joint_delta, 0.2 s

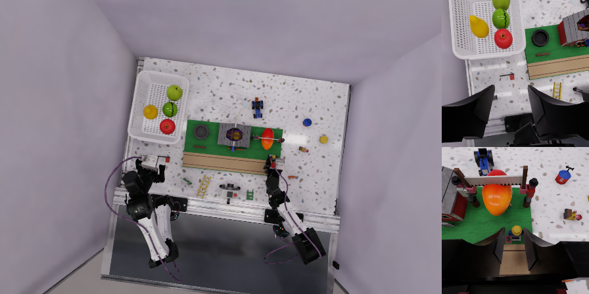R joints 34 72 15 32 30 11, 305 -198 68, 93 0 -36, 2 -100 4, 35. L joints 26 47 62 -61 24 23, 205 338 238, 75 -9 -66, -12 -99 0, 67. Camera 274 52 1429, 4 1 -100, 13 -99 -1

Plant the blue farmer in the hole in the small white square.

R500500500500501501486 L500500500500500500499
